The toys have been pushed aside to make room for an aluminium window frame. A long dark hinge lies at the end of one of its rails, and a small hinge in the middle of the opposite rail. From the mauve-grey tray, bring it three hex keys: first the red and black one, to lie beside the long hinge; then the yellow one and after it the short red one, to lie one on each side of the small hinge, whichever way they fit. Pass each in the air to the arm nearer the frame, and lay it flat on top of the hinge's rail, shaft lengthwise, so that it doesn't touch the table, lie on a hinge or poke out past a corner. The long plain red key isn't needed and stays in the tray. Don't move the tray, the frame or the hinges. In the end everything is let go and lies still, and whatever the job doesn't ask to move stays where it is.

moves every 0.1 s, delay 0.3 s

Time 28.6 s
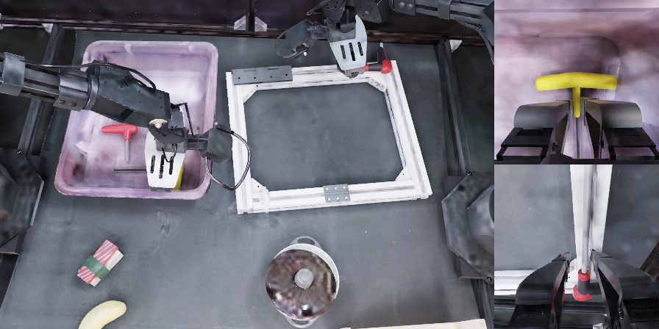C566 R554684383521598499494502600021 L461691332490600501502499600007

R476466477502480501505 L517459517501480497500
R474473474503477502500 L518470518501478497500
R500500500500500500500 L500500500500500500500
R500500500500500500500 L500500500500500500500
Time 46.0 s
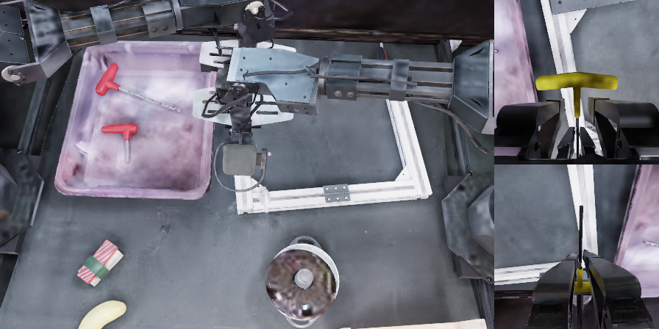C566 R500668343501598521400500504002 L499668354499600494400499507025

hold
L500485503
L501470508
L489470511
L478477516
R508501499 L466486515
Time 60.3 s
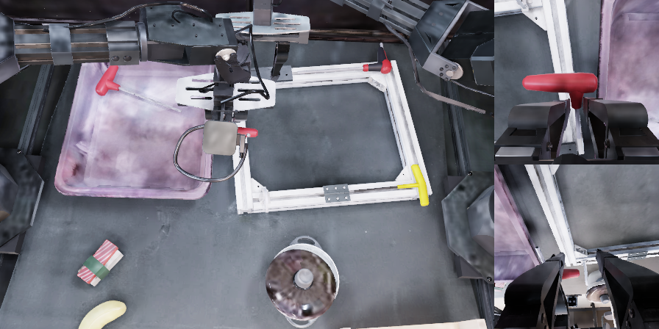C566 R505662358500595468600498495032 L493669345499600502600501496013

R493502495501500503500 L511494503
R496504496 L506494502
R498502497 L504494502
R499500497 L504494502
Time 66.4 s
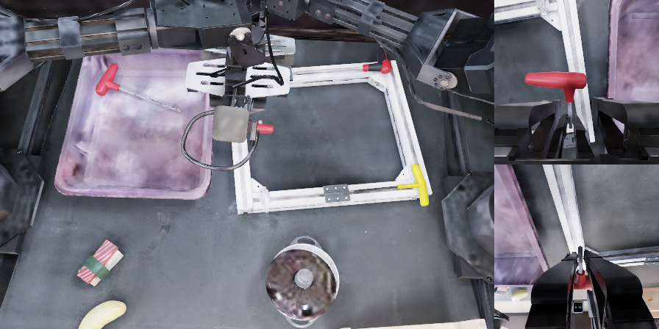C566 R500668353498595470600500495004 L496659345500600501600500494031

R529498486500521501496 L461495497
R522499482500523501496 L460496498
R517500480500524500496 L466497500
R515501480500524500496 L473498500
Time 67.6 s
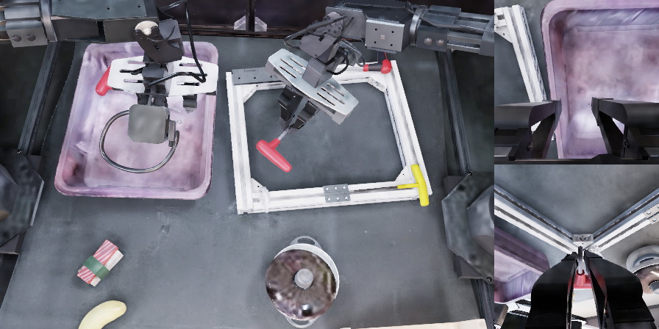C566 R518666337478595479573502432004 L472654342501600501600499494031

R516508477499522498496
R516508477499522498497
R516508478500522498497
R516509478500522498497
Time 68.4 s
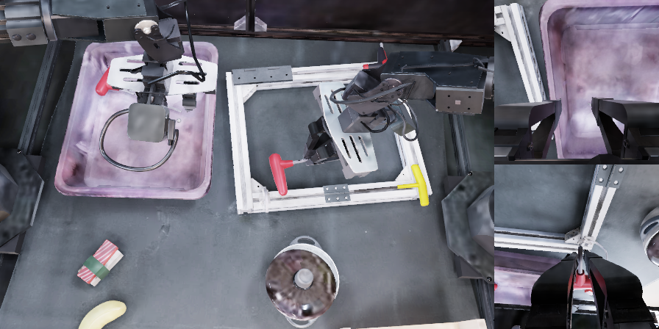C566 R526665323468594494523502403004 L472654342501600501600499493031

R506532496500503497497
R506529497499503496497
R506524496499502496496
R506522496499501496497
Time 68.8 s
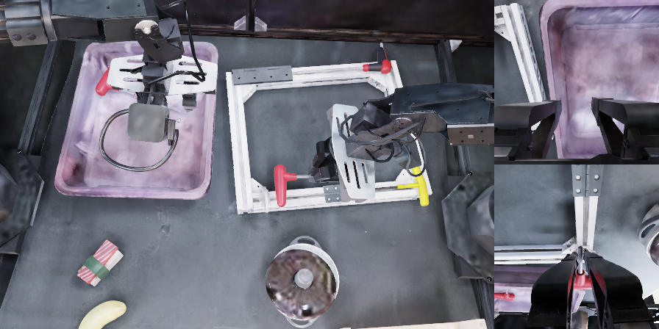C566 R528671318466594499507502400004 L472654342501600501600499493031

R505520497499500496496
R505521497499500496497
R505520497499500496497
R506521498499500496497
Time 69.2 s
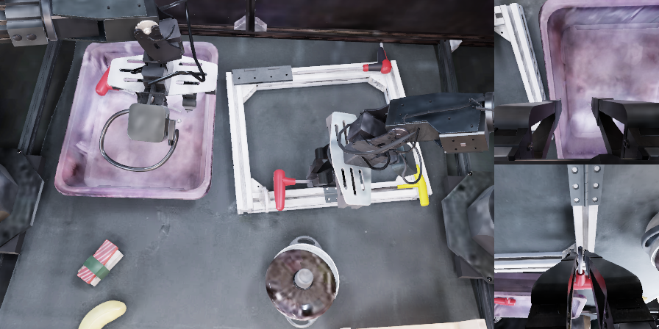C566 R528676318466594500505502400004 L472654342501600501600500493031

R506520497499500497497
R506517497499500497497
R506514497499500496497
R506513497499499496497
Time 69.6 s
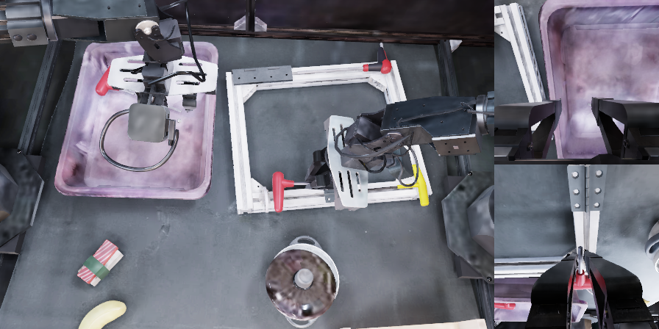C566 R527679318466594500505502400004 L472654342500600501600500493031

R506512497499499496497
R506512497499500496497
R506512497499500496497
R505509497
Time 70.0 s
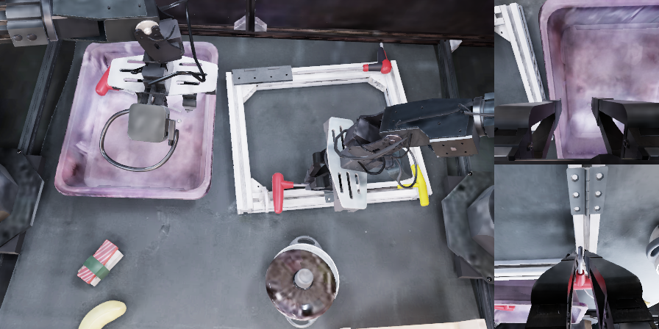C566 R527680318466594500505502400004 L472654342500600501600500493031

R503505498
R501503499
hold
hold
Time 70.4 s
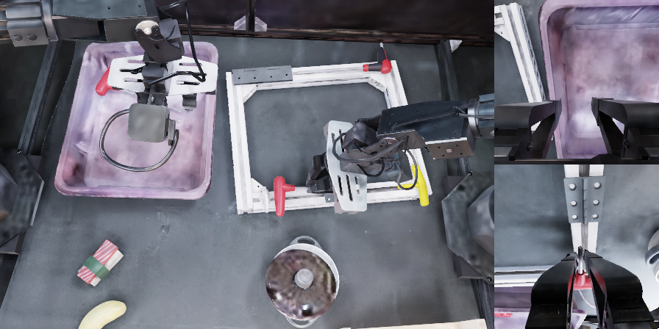C566 R528682317468595499506501400004 L472654342500600501600500493031

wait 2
R500502500
R501505500
R501507500
R501506500
R500505500
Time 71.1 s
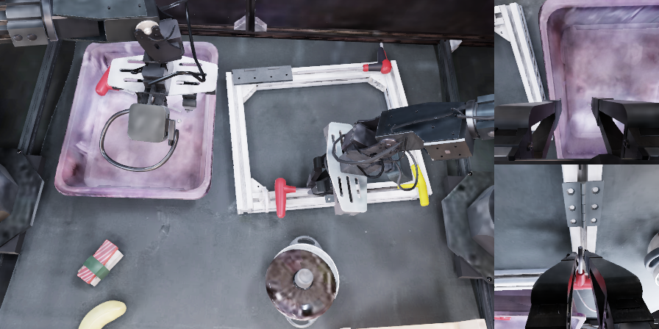C566 R529683317469595499505500400004 L472654342500600501600500493031

R500505500
R500504500
hold
hold
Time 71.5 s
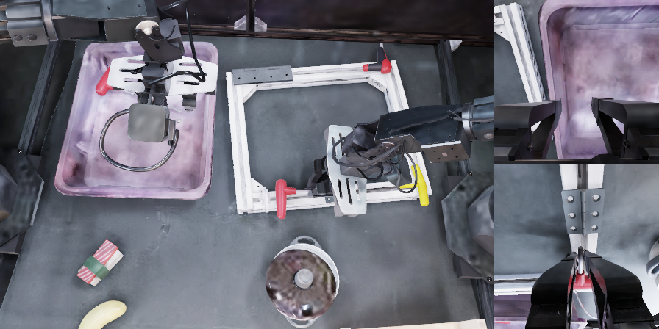C566 R529685317469595499505500400004 L472654342500600501600500493031

hold
hold
R500500500500500500517
R499500500500500501517
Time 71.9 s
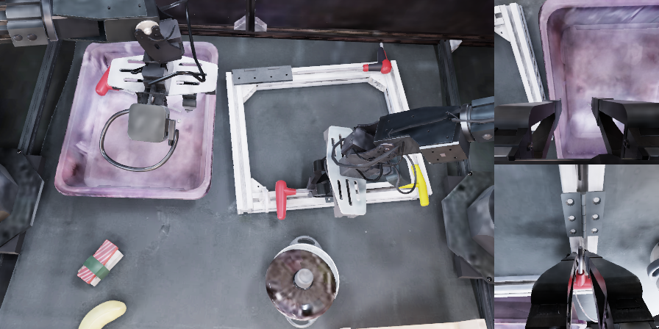C566 R529686317469595499505500400004 L472654342500600501600500493031

R500499500500500500513
R499499501
hold
hold
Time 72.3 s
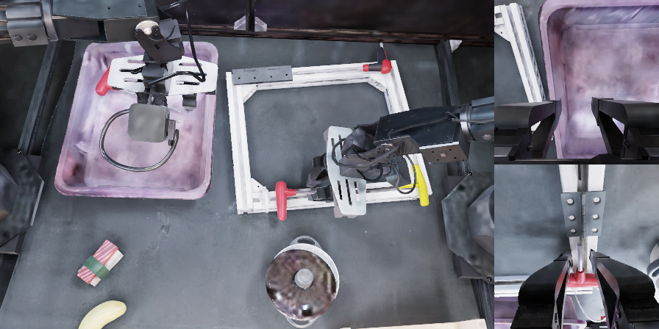C566 R529686317469595499505501400018 L472654342500600501600500493031

hold
R499478500
R499457501
R497441501
R498438502
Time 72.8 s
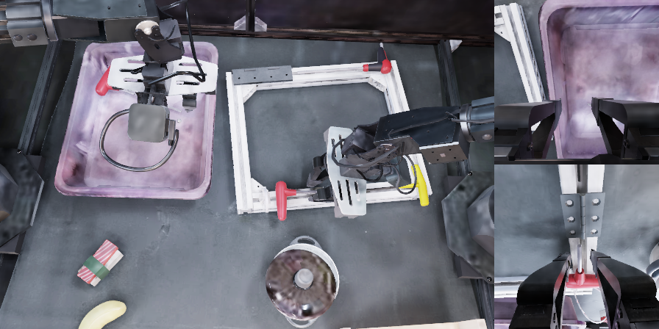C566 R530686317470595499505500400019 L472654342500600501600500493031

R498438501
R498436501
R499458502
R499478501
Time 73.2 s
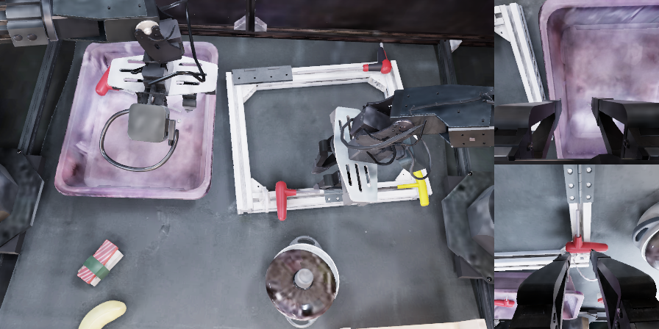C566 R529668317470595498506500400019 L472654342500600501600500493031

R498492502
R498495502
R497496501
R497495501
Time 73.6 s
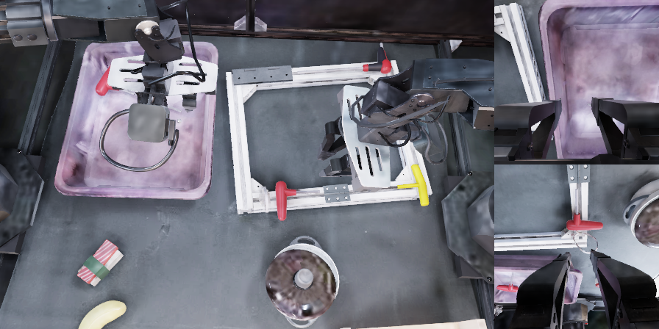C566 R530656317470595498506500400019 L472654342500600501600500493031

R498497501
hold
hold
hold
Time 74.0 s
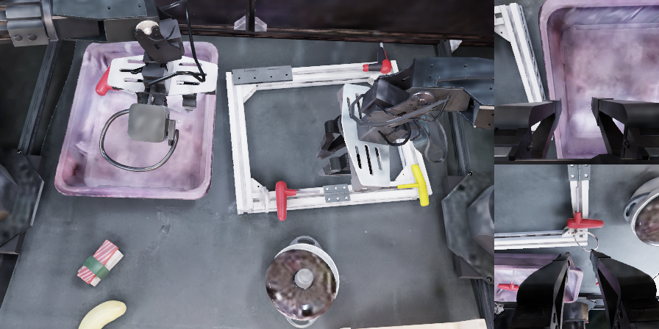C566 R529655317470595499506500400019 L472654342500600501600500493031

hold
hold
hold
hold
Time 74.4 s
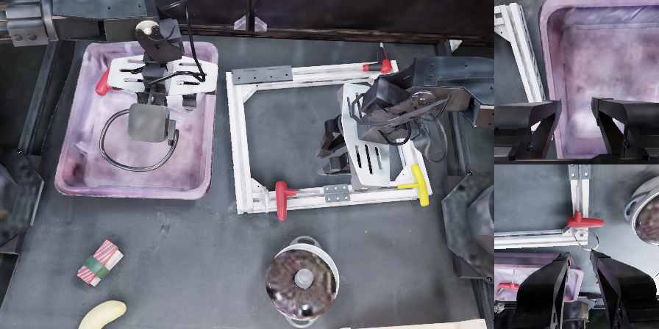C566 R529655317469595499505500400019 L472654342500600501600500493031

hold
hold
hold
hold
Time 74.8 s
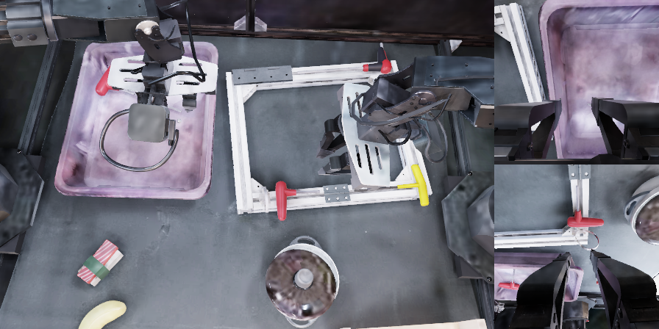C566 R529655317469595499505500400019 L472654342500600501600500493031

hold
hold
hold
hold
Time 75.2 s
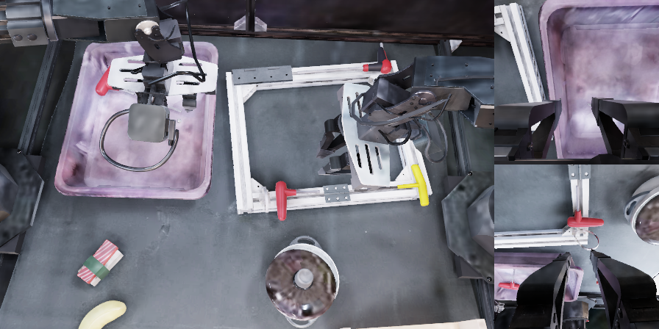C566 R529655317469595499505500400019 L472654342500600501600500493031

done
